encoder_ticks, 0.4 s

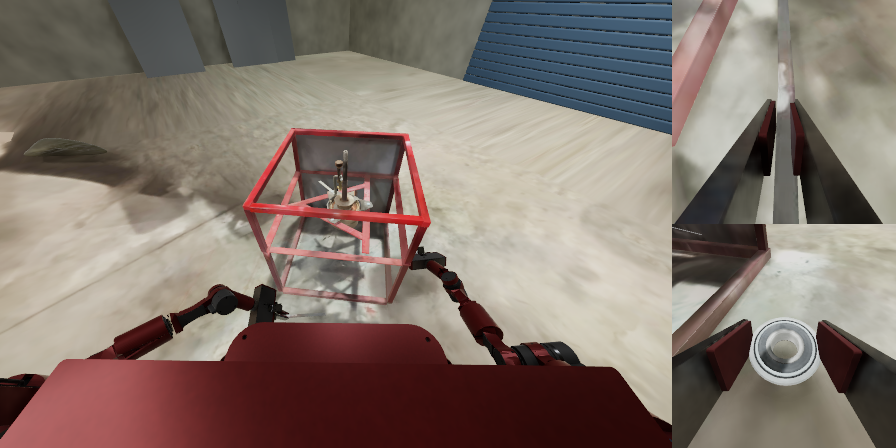R joints 128 -79 -101 -24 73 14 -63, 733 -381 56, 81 12 -57, 14 -99 0, 51. L joints -94 -69 139 -91 -45 51 50, 420 207 47, 6 -59 -80, -99 -10 0, 10. Torso joints 38. Base. Camera 96 1 929, 69 0 -73, 1 -100 0
3510,1146,894,1772,2877,2208,1337,51,977,1266,3629,1011,1537,2629,2617,10,38,0,0,2048

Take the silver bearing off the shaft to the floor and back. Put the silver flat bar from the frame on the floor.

3508,1146,897,1766,2855,2210,1356,10,977,1266,3629,1010,1537,2630,2617,0,33,0,0,2048
